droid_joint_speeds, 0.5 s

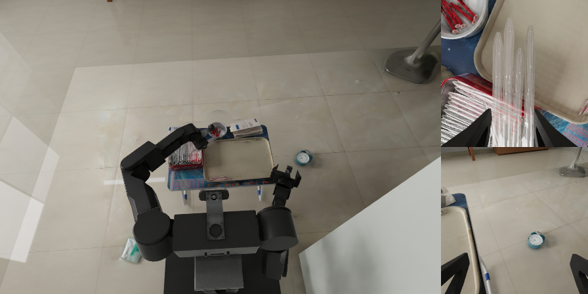R joints 10 4 -16 -110 -5 -11 28, 388 -371 86, 88 -38 -30, -40 -92 0, 99. L joints 68 -23 -78 71 68 -15 -68, 542 65 125, 16 -26 -95, -87 -49 -1, 40. Camera -197 -27 1294, 52 0 -85, -4 -100 -2

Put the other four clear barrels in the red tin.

[0.00, 0.00, 0.00, 0.00, 0.00, 0.00, 0.00, 0.01, -0.04, -0.20, 0.03, -0.02, 0.00, -0.05, 0.07, 0.65]
